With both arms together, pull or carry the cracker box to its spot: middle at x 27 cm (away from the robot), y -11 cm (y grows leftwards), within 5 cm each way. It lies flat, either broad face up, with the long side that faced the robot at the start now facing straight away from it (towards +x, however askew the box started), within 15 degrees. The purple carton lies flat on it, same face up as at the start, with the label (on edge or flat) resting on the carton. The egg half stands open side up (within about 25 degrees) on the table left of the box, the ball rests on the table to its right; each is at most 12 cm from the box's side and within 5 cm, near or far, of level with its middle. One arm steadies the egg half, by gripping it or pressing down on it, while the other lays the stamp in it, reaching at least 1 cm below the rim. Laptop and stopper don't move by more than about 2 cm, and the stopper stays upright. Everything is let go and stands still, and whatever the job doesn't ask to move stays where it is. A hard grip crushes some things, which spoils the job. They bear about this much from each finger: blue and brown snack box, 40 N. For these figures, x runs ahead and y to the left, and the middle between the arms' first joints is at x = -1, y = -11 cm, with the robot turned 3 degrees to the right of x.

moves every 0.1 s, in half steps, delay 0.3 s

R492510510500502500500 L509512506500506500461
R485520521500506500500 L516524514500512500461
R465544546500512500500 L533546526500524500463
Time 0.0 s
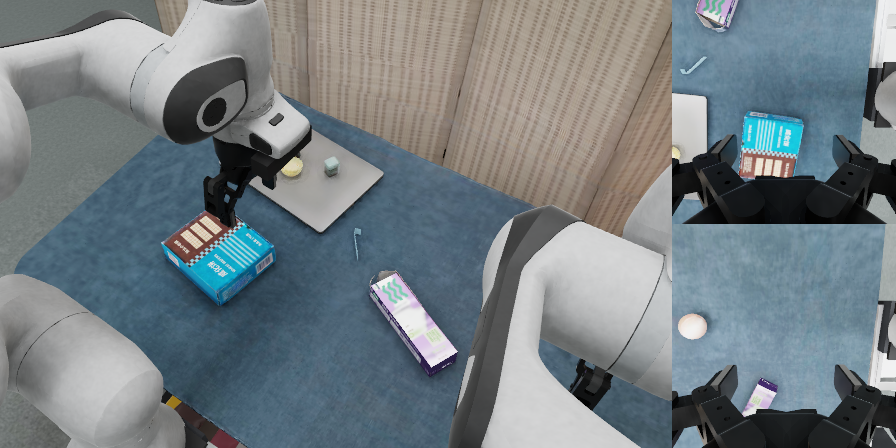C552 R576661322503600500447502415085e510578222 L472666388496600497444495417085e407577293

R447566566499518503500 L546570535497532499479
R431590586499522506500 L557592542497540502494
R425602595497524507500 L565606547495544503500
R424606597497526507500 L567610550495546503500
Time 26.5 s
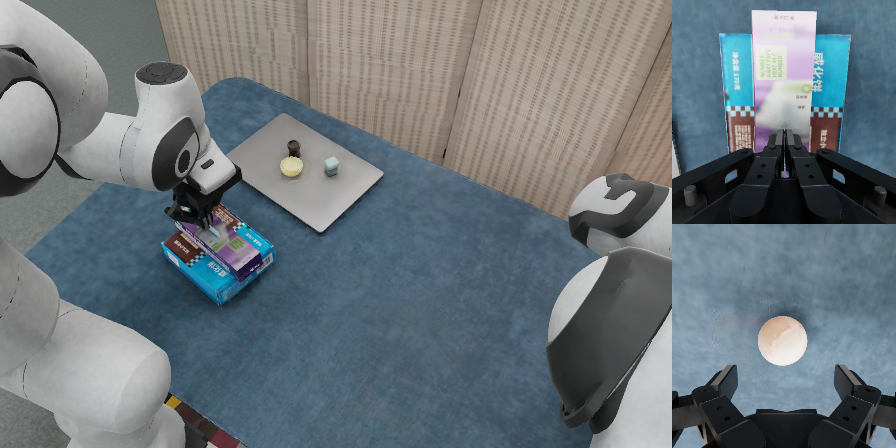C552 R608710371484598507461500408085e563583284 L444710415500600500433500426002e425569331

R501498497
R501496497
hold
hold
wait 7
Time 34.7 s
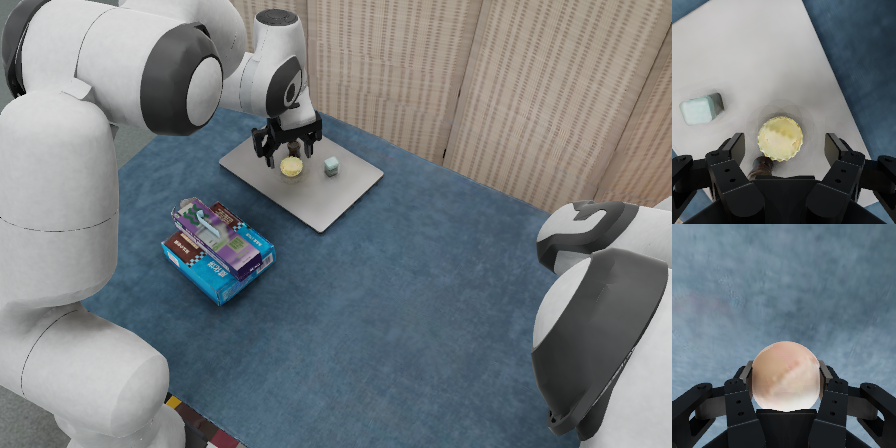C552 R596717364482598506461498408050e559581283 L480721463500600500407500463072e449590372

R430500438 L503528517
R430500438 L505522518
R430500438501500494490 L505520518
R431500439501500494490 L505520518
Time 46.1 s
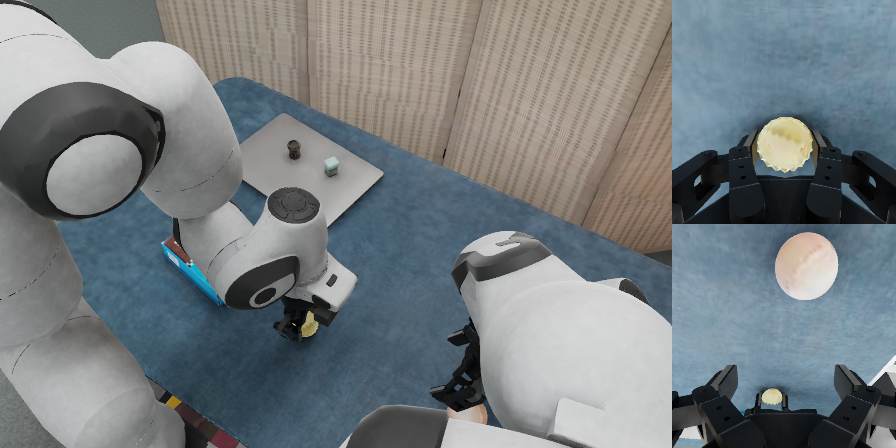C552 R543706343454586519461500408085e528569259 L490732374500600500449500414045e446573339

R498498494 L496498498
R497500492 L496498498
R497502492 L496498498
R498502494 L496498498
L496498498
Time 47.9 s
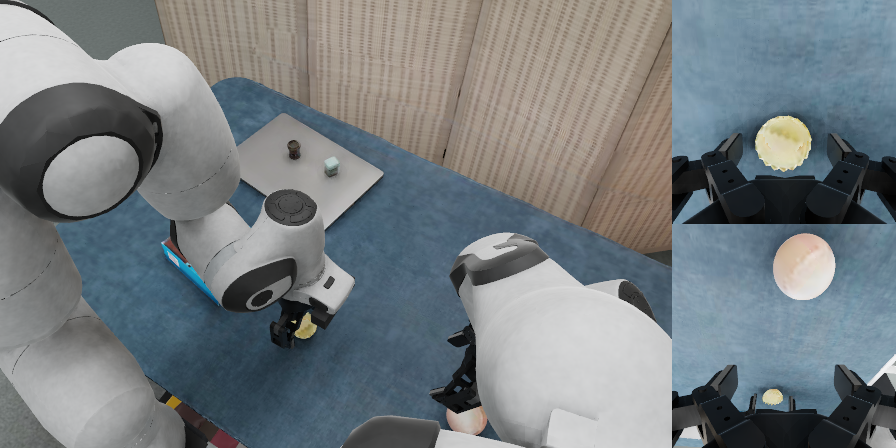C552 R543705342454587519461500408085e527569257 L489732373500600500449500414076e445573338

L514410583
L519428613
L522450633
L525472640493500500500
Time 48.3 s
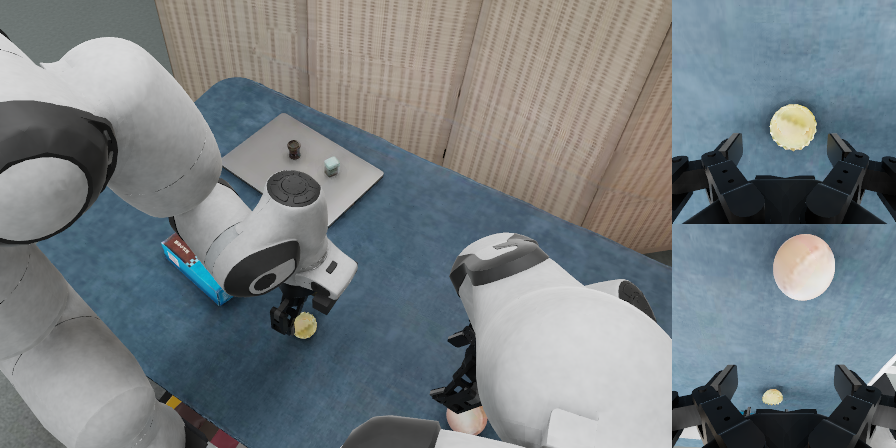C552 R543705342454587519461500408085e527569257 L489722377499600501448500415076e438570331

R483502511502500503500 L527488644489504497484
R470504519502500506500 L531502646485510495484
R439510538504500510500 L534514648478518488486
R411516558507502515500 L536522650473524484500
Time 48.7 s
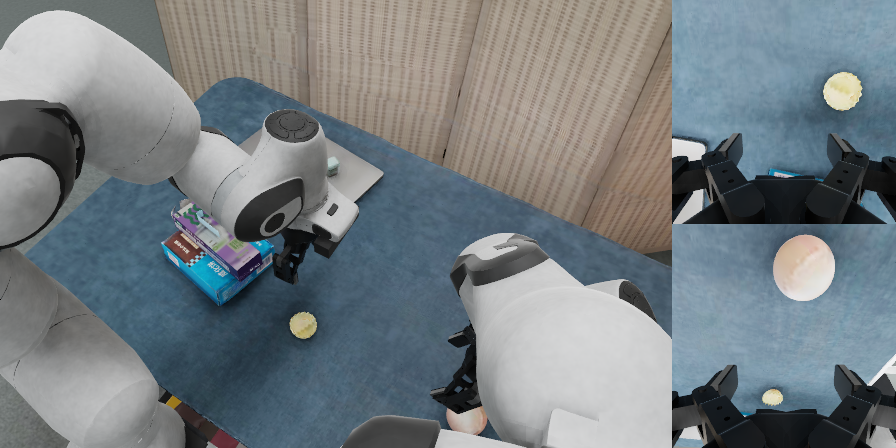C552 R543705342454587519461500408085e527569257 L491710395501600504448504414075e434570329

R387522576507502519500 L535526653471528480500
R378532584507500519500 L534528656470528479500
R378540588509500518500 L538528658469530477500
R381546589510500520500 L541528659471530476500
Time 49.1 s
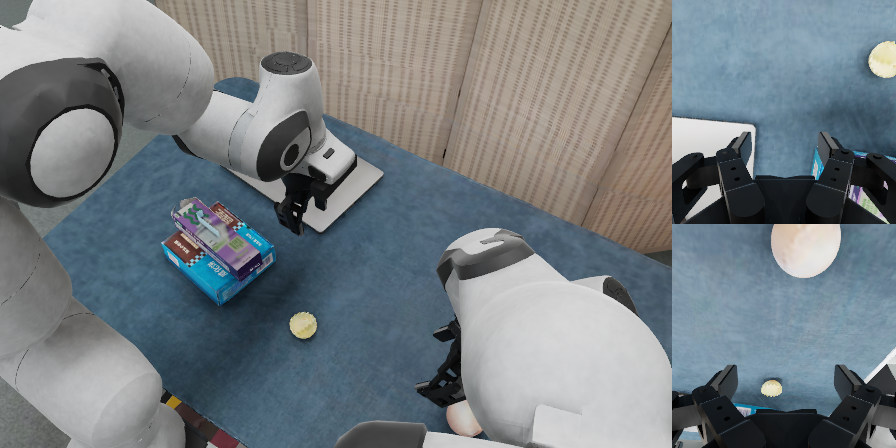C552 R535705345451585520461500408085e526569259 L492706416507600496441501420060e438572340

R383548588510500520500 L544528659471530476500
R383548588507502519500 L546528660471530473500
R389548586507502519500 L550530655471530473500
R391548585508502516500 L551532652473530472500
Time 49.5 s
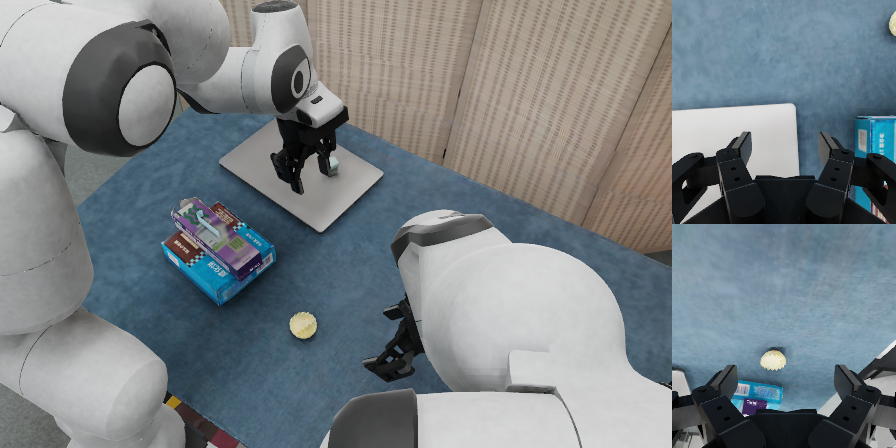C552 R517706356443579523462500408085e529570267 L493704437514597482429498430060e444579356

R411544573507502515500 L552534628477524474500
R430542558506502510500 L550536606481520477500
R459536540504504507500 L547538567486512481500
R481530526 L543534539490508485500
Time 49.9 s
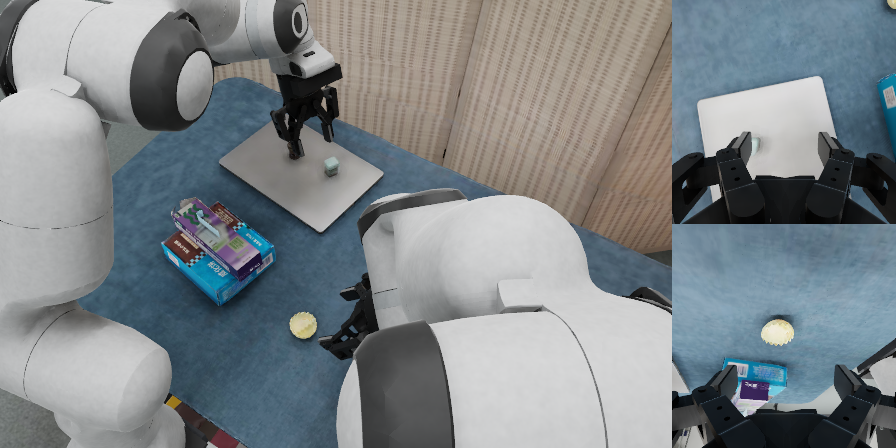C552 R500709366436572525463499407085e532573278 L494702457519593468419497441060e447591374

R492524517 L541530519493504488500
R496522512 L538524507494504490500
R497520511 L533522503494502490500
R495520508 L530524502494502490500
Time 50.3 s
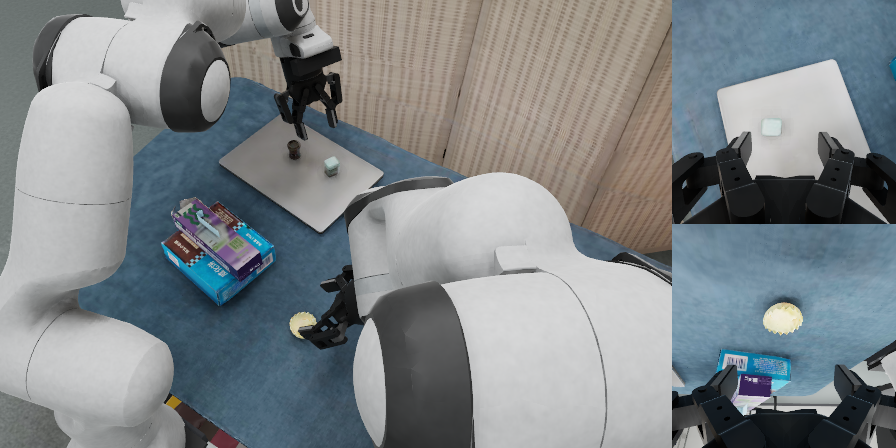C552 R493712371433569526463499407085e534576286 L496704468522590463416498446060e447602385

R496516505 L524526504496502493500
R498510504 L517524504
R500504504 L509516504
R502498503 L506504501
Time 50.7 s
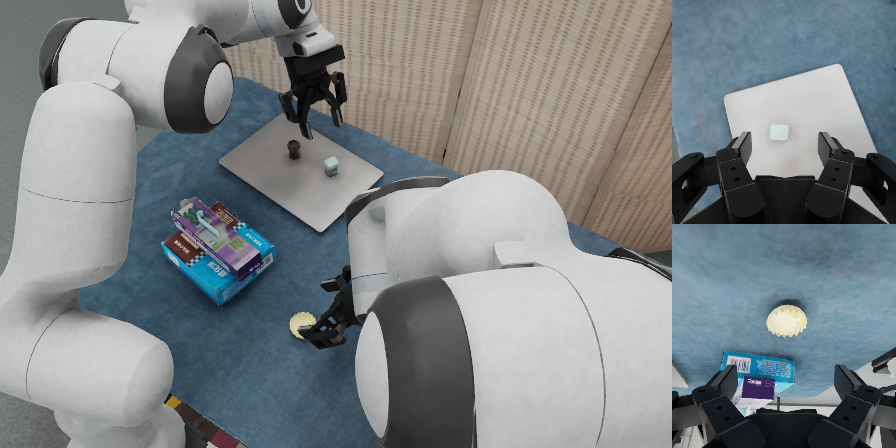C552 R493713372434569528461500408085e534577287 L499705468524589461416499446060e448604386

R503496501 L502496499
R502496499 L499490498
R501496497 L498492497
R501496497 L495494496
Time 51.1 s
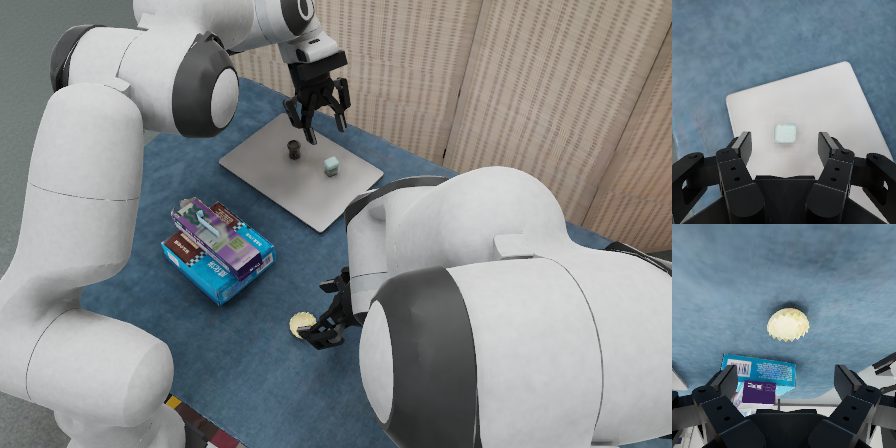C552 R493715373434569528461500408085e535578289 L501708468525588459415500447060e449608388

R501496497 L494496494
R501496497 L494496494
R501496497 L494496494
R501496497 L494496494
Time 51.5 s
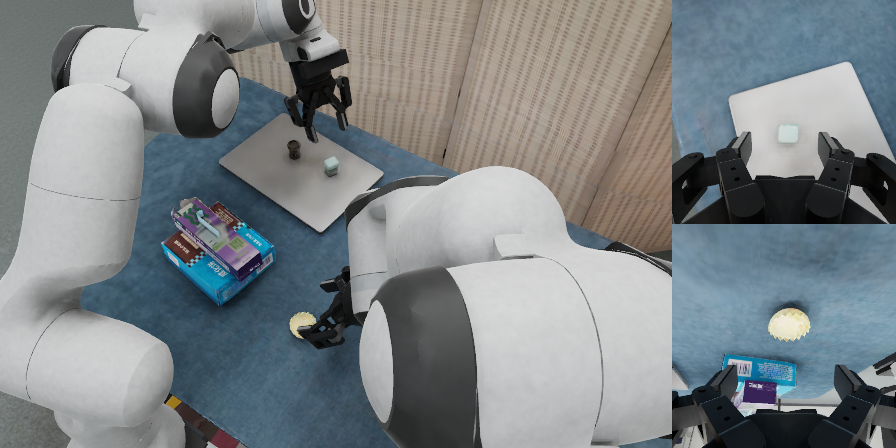C552 R493715373434569528461500408085e535578289 L501708469525588460415500447060e449608388

R501496497 L494498494
R501496497 L496500493
R501496497 L498500494
R501496497 L498502494
R501496497
R501496497
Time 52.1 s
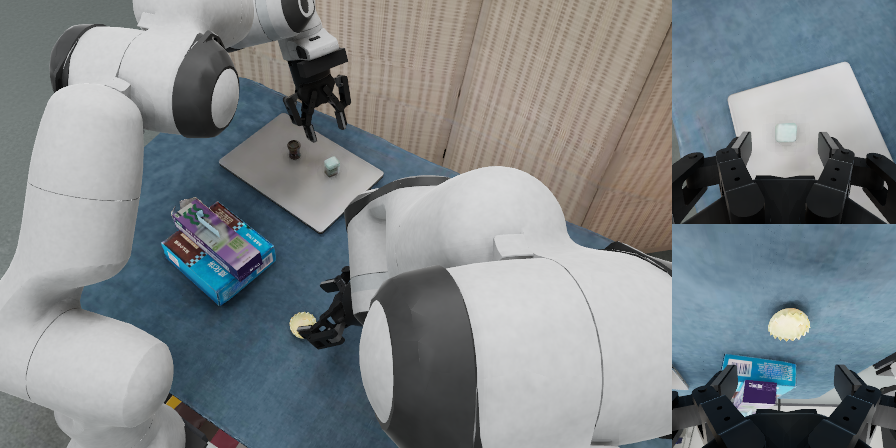C552 R493715373434569528461500408085e535578289 L501707469525588460415500447060e449607388

R500498496
R500500496 L500502504
R500500496 L502502506
R500502496 L502502506
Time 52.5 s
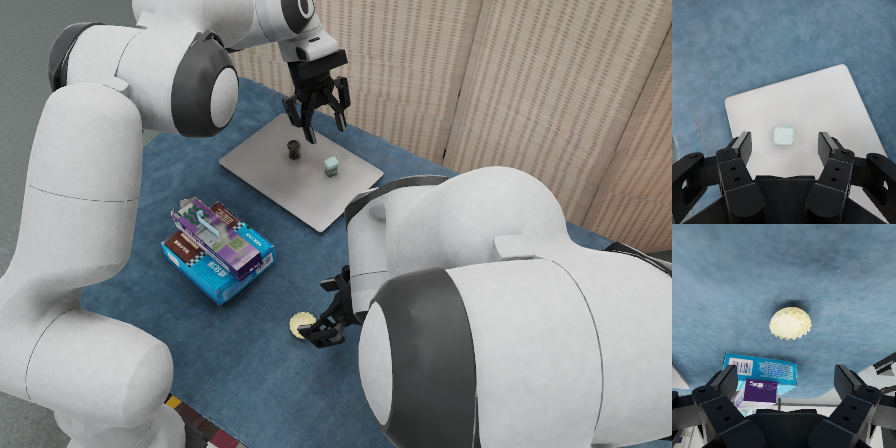C552 R493714373434569528461500408085e535578289 L500707468525588459415499447060e449607388

L502502503
hold
hold
hold
hold
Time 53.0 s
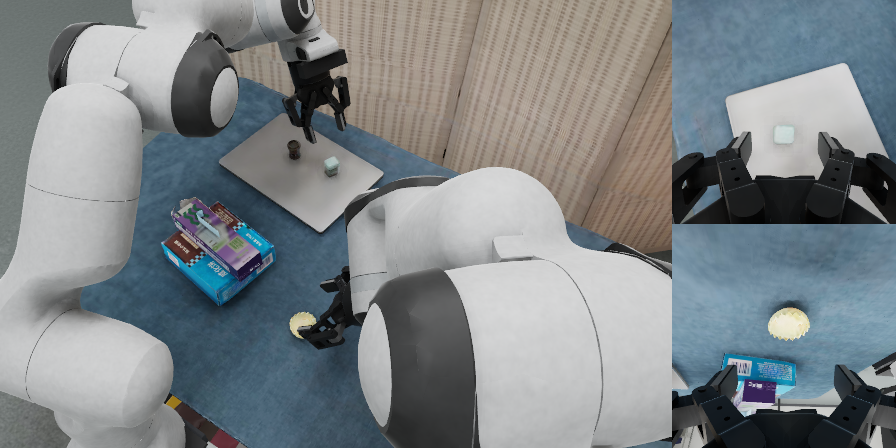C552 R493714372434569528461500408085e535578289 L500707468525588460415500447060e449607387

R493516500 L502522496500496500500
R487532501 L505544492500492500500
R482550502 L507564489499490498500
R482566502 L509574487497488499500
R486576504 L508572490497492499500
R489580512 L510568496497494499500
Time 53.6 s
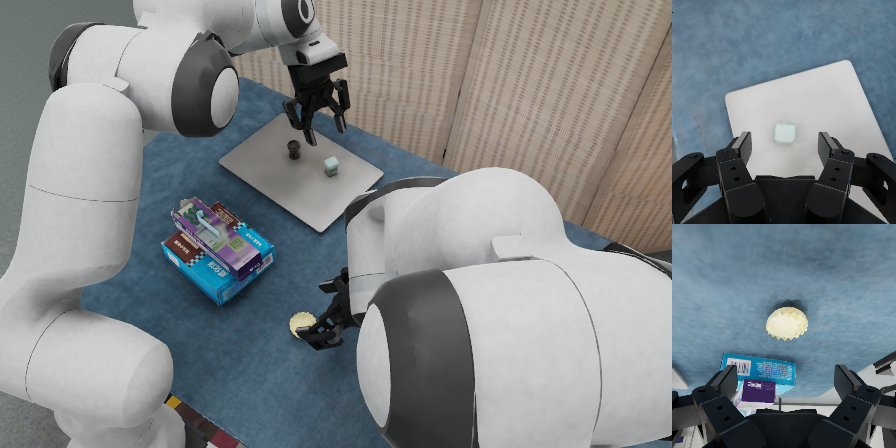C552 R492715372433569529461500408085e535578289 L500710468525589461416500446060e449607388

R493574519 L510550501
R496568524 L510534505
R498556523 L511520507
R498544523 L511510507
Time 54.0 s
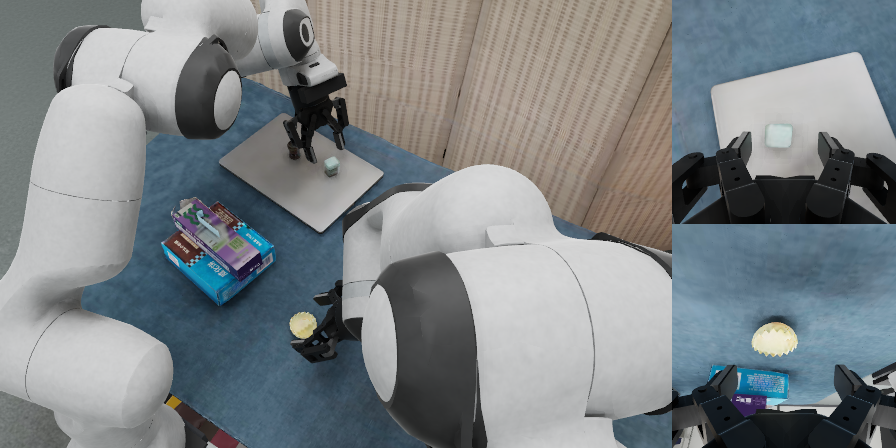C552 R490722370433569528461500408085e536580294 L500720466526589461418499443060e450608388

R497534521 L511506507
R497526521 L511506507
R497524518 L511508507500498496490
R497522518 L511508507500498496490
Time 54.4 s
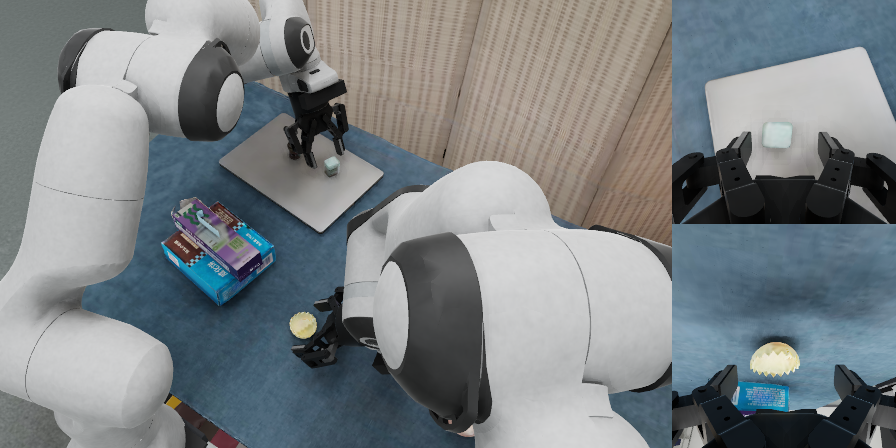C552 R490727370433569528461499408085e537584299 L500722465526589461418499443060e450610389

R499524517501500497485 L509508506501500497482
R497522514499500498485 L508508505499500498491
R497520511500500500475 L506506506499500498483
R497512507500500500488 L504502507499500498491
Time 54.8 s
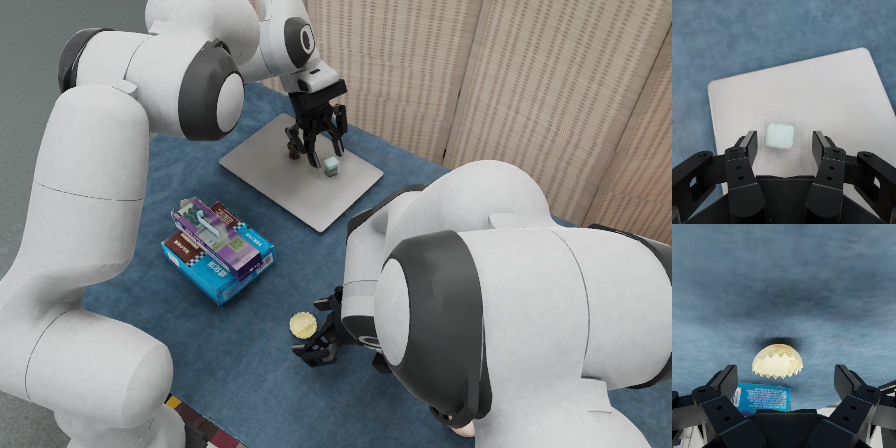C552 R490728371433569528461500408085e538585300 L500723466527588462419499442050e450610389

R499506503500500500490 L503500508499500498483
L500498504500500500491
R502492499500500500491 L499496503500500500481
R502490499500500500491 L497496499500500500485
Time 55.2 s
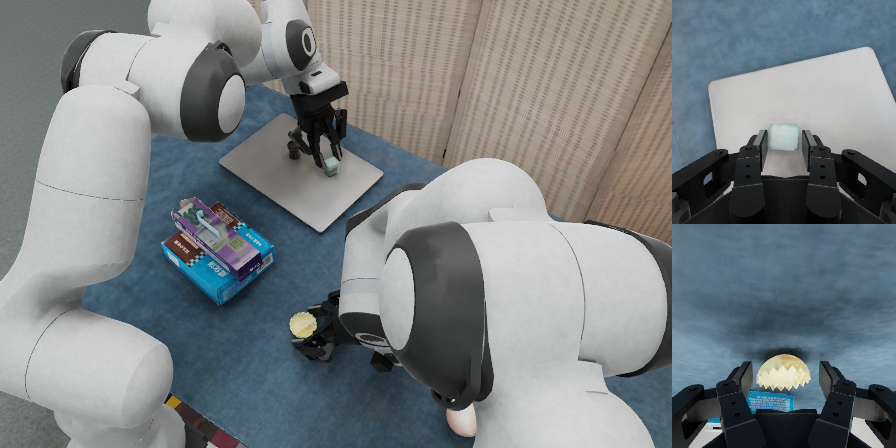C552 R489731372434570528461500408059e539587303 L501724466527588462419500442032e450611390

R502492496500500500484 L498498497497500499485
R502492496500500500492 L498498497497500499485
R502492496500500500481 L498482497
R502492499500500500485 L499468498
